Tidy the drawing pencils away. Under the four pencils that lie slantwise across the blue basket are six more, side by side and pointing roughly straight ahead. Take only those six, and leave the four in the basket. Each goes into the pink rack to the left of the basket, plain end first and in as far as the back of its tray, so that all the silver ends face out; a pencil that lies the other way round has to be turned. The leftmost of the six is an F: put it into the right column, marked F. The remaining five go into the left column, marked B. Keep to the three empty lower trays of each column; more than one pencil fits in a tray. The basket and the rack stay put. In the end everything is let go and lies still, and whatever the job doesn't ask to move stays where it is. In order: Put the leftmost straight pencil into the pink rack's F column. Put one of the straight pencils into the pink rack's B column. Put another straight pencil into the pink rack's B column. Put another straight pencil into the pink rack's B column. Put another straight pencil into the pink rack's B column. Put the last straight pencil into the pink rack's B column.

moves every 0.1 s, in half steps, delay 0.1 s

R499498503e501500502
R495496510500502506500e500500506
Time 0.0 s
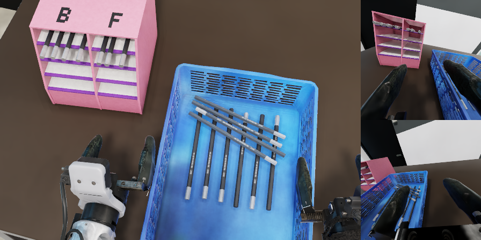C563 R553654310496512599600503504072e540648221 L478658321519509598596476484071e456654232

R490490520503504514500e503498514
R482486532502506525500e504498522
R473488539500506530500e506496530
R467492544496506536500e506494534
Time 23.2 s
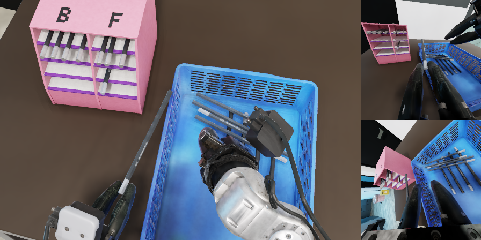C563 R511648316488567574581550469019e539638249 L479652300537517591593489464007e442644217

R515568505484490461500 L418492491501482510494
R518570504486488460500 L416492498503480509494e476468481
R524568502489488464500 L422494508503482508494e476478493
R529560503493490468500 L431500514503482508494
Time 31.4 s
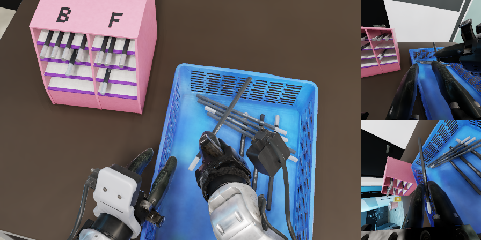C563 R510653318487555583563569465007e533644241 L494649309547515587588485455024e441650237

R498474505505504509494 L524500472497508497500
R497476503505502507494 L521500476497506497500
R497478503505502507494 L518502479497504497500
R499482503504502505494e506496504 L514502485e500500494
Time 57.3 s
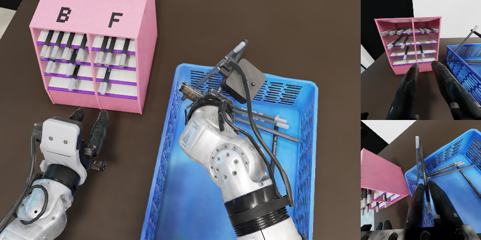C563 R513655335509569571585532458007e527627261 L468657330525519595597495475024e437648245

R510490499533502514494 L564490448500516494500
R507486495529500515494 L561492451500514494500
R499478485526500519494 L562490448498514494500
R496476476523500524494 L564490446498516494500
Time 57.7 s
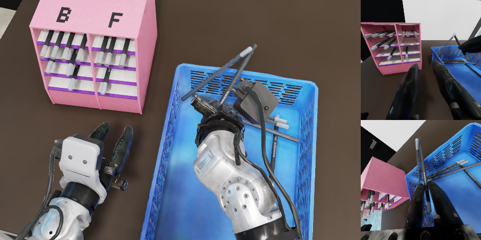C563 R514657333505561579581544461007e530635255 L477655323533518593595492469024e438649242

R495476474521500522494 L559492445498516494500
R488466472518500526494 L561490445497516492500
R488470483510498518494e504514482 L542496462496510495500e510506481
R487470481507498519494 L543494459496512495500
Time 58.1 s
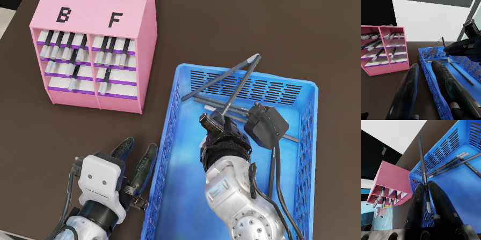C563 R514655327498554584573558465007e532641248 L487652315541516590591488461024e439649239

R493480487504500511494e507504491 L526502472497508499500e506502487
R493480481505500515494 L532498465497510497500
R493482487504500511494 L525500474497506497500
R488480485503498514494 L529498468495508498500
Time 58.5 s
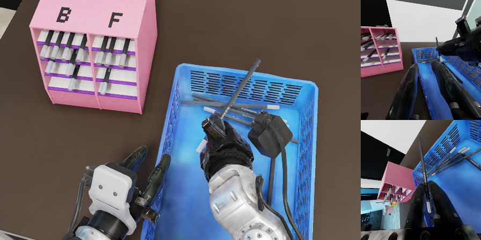C563 R513653324493552585568565466007e533642245 L491650311545515588589487457024e440650237

R493484492501500508494e504500499 L522504477496506499500e504500492
R492484490500500511494 L523502475495506498500
R492484490500500511494 L523502475495506498500
R490480489500498513494 L524500472495506498500
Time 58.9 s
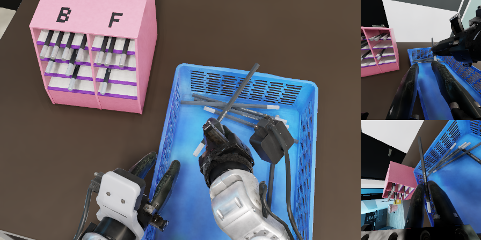C563 R512651322490553584564568465007e533643244 L495649308547515587588486454024e441650237

R492482490500498511494 L522502473495506498500
R492484490499498509494 L521502476497506497500
R494490494e504500499 L515504482497504497500e499498496
R494490494 L513504483497504497500
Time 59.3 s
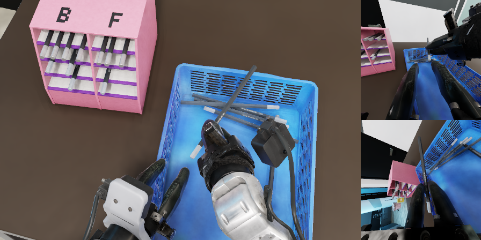C563 R511649321487553584561571465007e533643243 L498648306550515585587485452024e441650236

R494490494500500506494 L515502482495506498500
R493486492501500508494 L518500479495506498500
R494490494500500506494 L517502481495506498500
R497490497 L514504485495504498500
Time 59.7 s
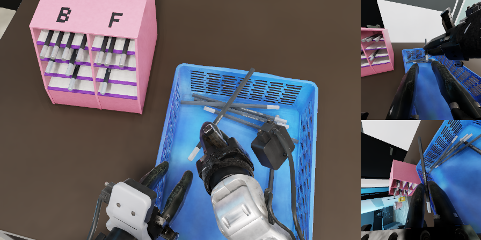C563 R510649319485553583559572464007e533644243 L499648304551514585586485451024e441650236

R497492499 L509506488
R498494501 L507506489
R498494501 L507506491
R498494501 L507506491
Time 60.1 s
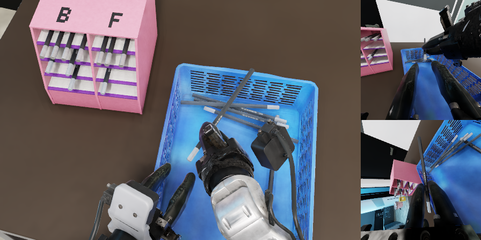C563 R510648319485553583558573464007e533644243 L499648304551515585586484451024e441650236

R498494501 L506504492
R500496500 L502504495
hold
hold
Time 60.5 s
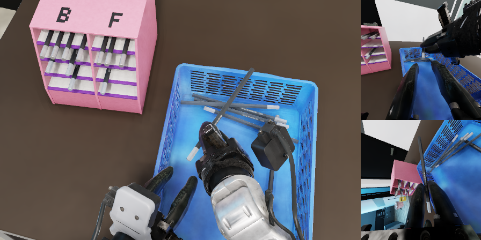C563 R510648319485553584558573464007e533644243 L500648303552515584585483450024e441650236

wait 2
L505500515503506497500
L511502532507514495500
L513502542505510496500
L515502541
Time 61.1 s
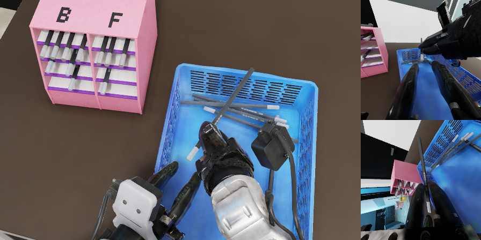C563 R510648319485553584558574464007e533644243 L502648305557513581582483445024e442651238

L513500531
L508504523
L503504514
L501500510
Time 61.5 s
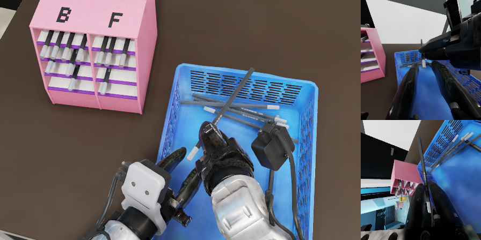C563 R510648319485553584558574464007e533644243 L505649310558512581581482445024e444652243

L499498509500500500476
L498498507502500499476
L500498506502500499490
L502496506502500499494
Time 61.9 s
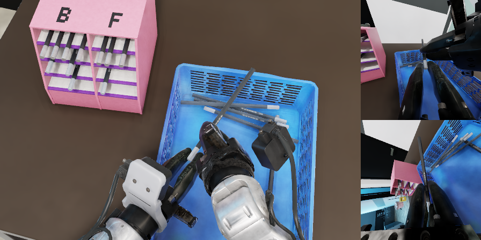C563 R510648319485553584558573464007e533644243 L505649311558513581581482445007e445652244

R498500501500498500514 L499496504502500499494
R496500499500498500513 L499496503502498499494
R500496494500498500509 L492498501
R507492489 L487500498501498502494
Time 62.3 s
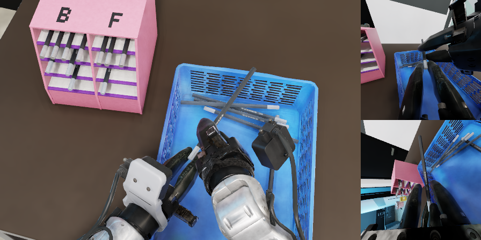C563 R510647319484552584558574465018e533644243 L505649311558512581581482445007e444652243

R514486478499500496500 L467508490501494504494
R524484470498500494500 L450510484503490503494
R530500477494496483500 L435512478504488505494
R529518486491494474500 L428506477506488506494
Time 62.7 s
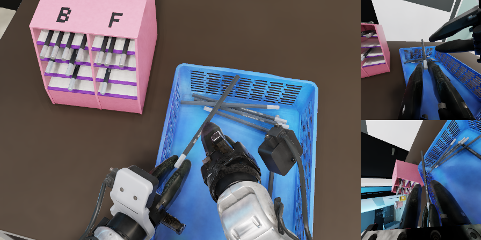C563 R512645316485553584560572465019e535644242 L498652308554515583584483448007e441650239

R530538494485492465500 L427506473506488506494
R529548498483490459500 L427504473506486506494
R532554499483490457500 L425502473507486508494
R534554499484490455500 L425502473506488511494
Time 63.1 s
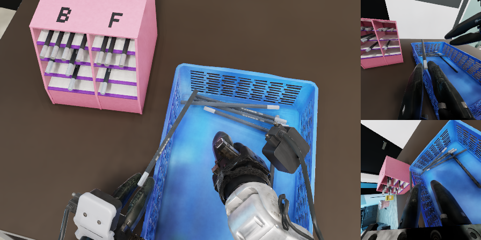C563 R516650315492561579576556465019e540642243 L485655303546517587588486455007e434644228

R535552498484490455500 L424502476505488509494
R536550500484490455500 L422502479503486509494
R538550499485490457500 L416504485503484509494
R540550499484490455500 L414506490503482508494
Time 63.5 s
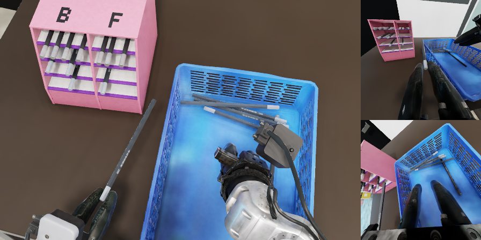C563 R522659314504569572591527468019e543639245 L470657298537518591593493464007e430637219

R542546498484490455500 L413504499502480506494
R542544498486490454500 L410504504502480506494
R542540498487492458500 L417506510502480506494
R537534497487494464500 L426506511502482506494
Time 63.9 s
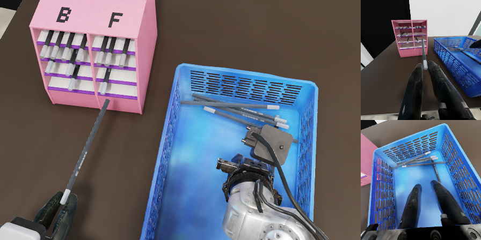C563 R527666314516572568596504474019e545637247 L458658298527518595596495473007e429633216

R534526499489496470500 L438506511499484504494
R527516499493498479500 L458504506499490504494
R525512500496500482500 L466504506499492504494
R523510500497500484500 L468502507501492504494
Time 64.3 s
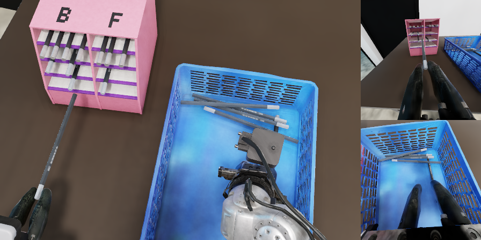C563 R530670313523573564597488479019e545636248 L449658300520517597598497481007e428633216

R524508502497500484500 L467502508499492503494
R522506503497500486500 L470502506499494503494
R522506501497500486500 L472502506499494503494
R522506501498500488500 L474504505499494504494
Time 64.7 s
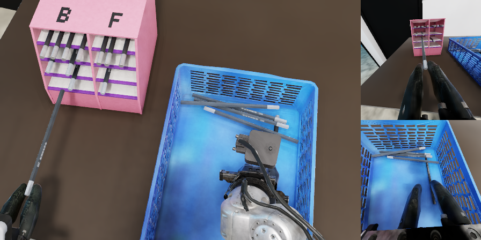C563 R531672313527572563596480481019e545636249 L445658302516517597599498484007e428633217

R520506502498502488500 L474502505499494504494
R520504503498502488500 L474502505499494504494
R518502502499502490500 L480500503
R513500502500502494500 L485500501
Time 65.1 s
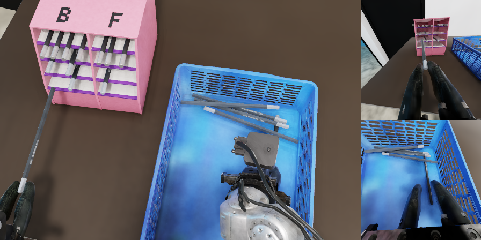C563 R533674313530572562595475483019e545635249 L443659303513517598599499487007e428633217

R511498502 L489500500
R511498502 L489502500
R511498502 L489502498
R511498502 L490502497
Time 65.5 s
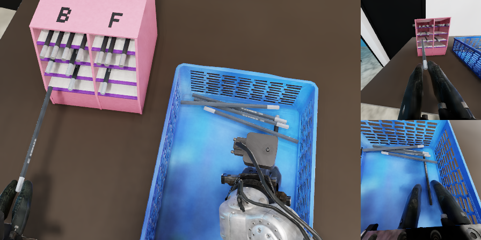C563 R533674313531572562595473483019e545635250 L442659303513517598599499487007e428633217

R510498503 L495500498
R508496504
R505496502
hold
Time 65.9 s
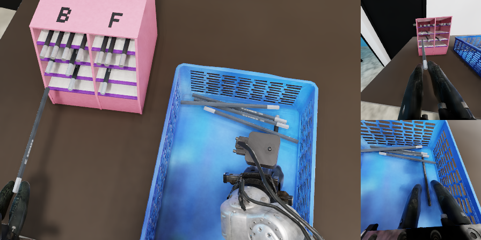C563 R534674313532571562595473482019e545635250 L441659303512517598599500488007e428633217

hold
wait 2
R506522500492502503500 L501502510
R510542499484506503500 L503504520497502499494
R512550498486506503500 L505506532
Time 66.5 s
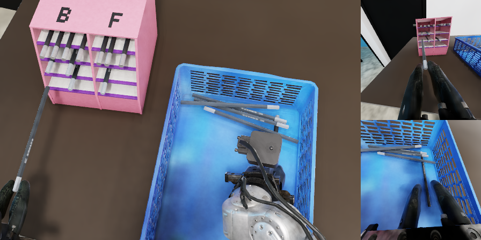C563 R536676313533574559594472482019e544635250 L441659305513517598599500487007e427634219

R509546497494502502500 L506508534
R508536497 L504506537496500501494
R505532496 L505508538494500502494
R503524497 L506510540494500500494
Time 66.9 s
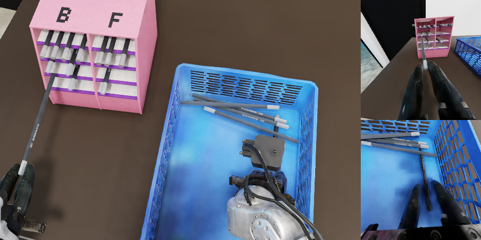C563 R537682313533575557594473481019e543635251 L442659310514518597599500486007e427636224

R501518496 L506510542494498500494
R497516492498500501481 L507512555494498500494
R497516491496500499481 L509512567492500501494
R499512492496500499494 L510514575490500501494
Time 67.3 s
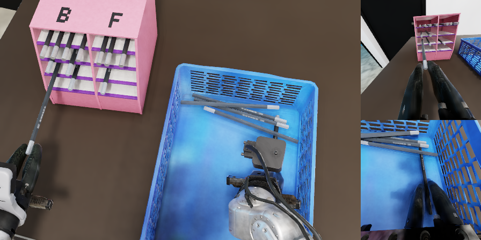C563 R537683314533574558594473481006e543635250 L443659320514520597599500486007e426638232

R499512492496500499495 L510514575490498501494
R497512491496498501495 L506512559492498501494
R499504490 L506514559492498503494
R499496490 L509510569
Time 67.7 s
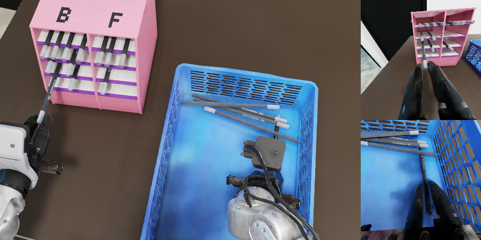C563 R538683314533574558594473480006e543635251 L445661333513524596599499487007e429641245

R497494492 L509508561
R497476497482500504495 L506512553
R498458501467500508495 L507512555
R498450501455502512495 L508506548
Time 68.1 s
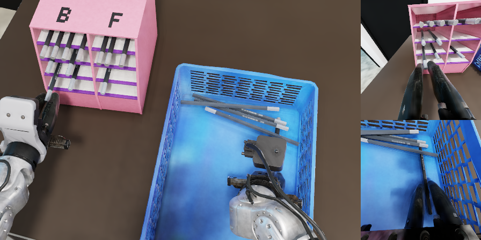C563 R538681313533578553594472483006e543633252 L447662343513525596599499487007e432642254

R497456497452502513495 L505504532
R491472463469500521495 L504502518
R491484431487498530495 L507502513
R484484448503494527495 L507500508
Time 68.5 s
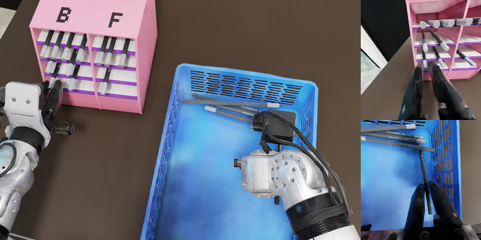C563 R539675309527591532596476488006e543625259 L447663348512525596599499487007e435642259

R478468485511484519495 L506500506
R480468498512480515495 L508500506
R484472502512474511495 L508500506
R479474507512470509495 L508500506
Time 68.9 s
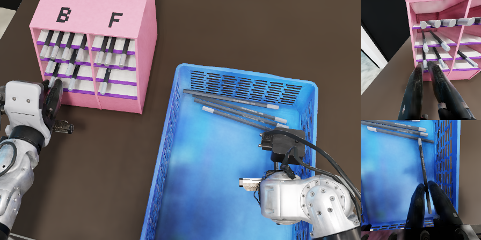C563 R536672304514592537599487495006e549630252 L447663349512525596599499487007e435642260

R480476509513470506495 L506500504498502501514
R484478508512468504495 L505500502498502501508
R482476509513468502495 L504498501
R484478508513468502495 L501492504
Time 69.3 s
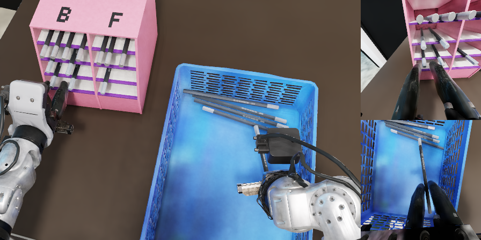C563 R533669305502590543599492513006e552628251 L448664349513527595599500487015e435642260

R481478507511468502495 L501490496
R483478506511468500495e528470496 L497490486
R480478505511468502495e528468496 L496488465502504499500
R480480505512468504495 L494482453501504497500
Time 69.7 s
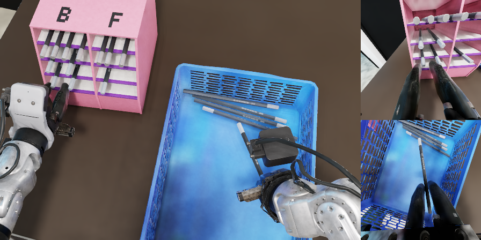C563 R531666305493588547595491531006e556625250 L448664347514527595599501485015e434642258

R475482502512466504495 L509476454502516495510
R480480505514468504495 L525474462502526493510
R480478505512468504495 L534476465500536494505
R482476504512468504495 L539478465499540492500
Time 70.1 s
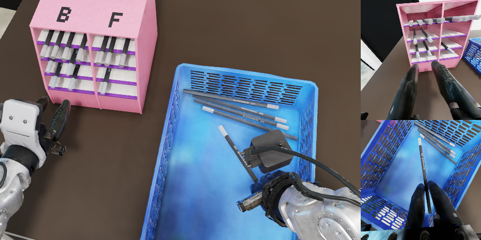C563 R528665304481586548587492549006e560621249 L450662338525527593597500474023e429640252

R482476502512468504495 L539480465499540492500
R484476502512468504495 L539480465499540492500
R484474502512468504495 L538480463500542494500
R484474503510468505495 L536480464498542494500
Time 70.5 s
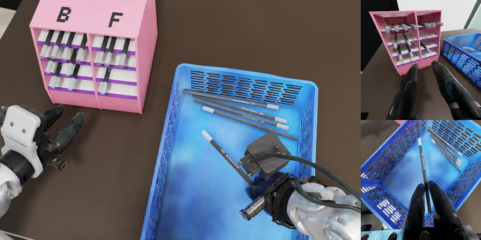C563 R526662303470583546576492564006e563617247 L458659332549527583586496450024e426637250

R484474502510468505495 L535482462497540492500
R486472503510468505495 L533484461495540493500
R490472501512468504495 L534486458495540493500
R489470500510466505495 L534486458496540495500
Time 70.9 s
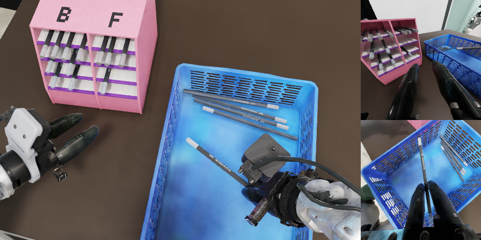C563 R523659301457580541561492579006e565613246 L466656324572526564567492427024e424635251

R492470501510468503495 L534482458496540495500
R492468503510468503495 L532482457496542495500
R494470502510468503495 L530482458495542493500
R494470502510470503495 L529482456495540493500
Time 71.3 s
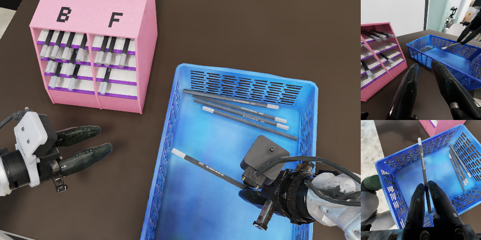C563 R522656300449579534546491588006e566611246 L472653317586525545548490413024e423633253

R496470501510470503495 L527482457495540493500
R496468501510470503495 L526482455495540493500
R499474504510480503495 L513488472496526495500
R499476504510482503495 L512490473497522497500
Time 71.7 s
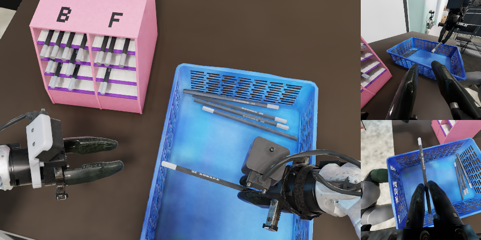C563 R520653298442577526529490595006e566609246 L478650310595522521524487404024e424632257

R499476504510482503495 L512488474496522495500
R499476504507482502495 L514486474496524495500
R500480506507488502495 L507490485497514497500
R498482507507490502495 L504494486497512497500
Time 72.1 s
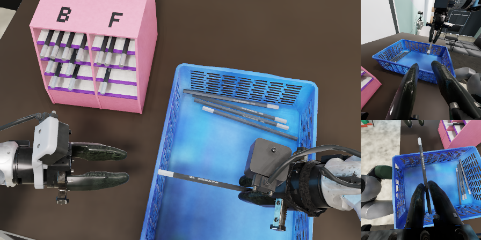C563 R520651298438576521519488598006e566609246 L481648305598521507510486401024e425632259

R496482506507490502495 L504492488497510497500
R498482505505490502495 L504490488497512497500
R498482505505490502495 L504492488497512497500
R496482506506490504495 L504492488497512497500
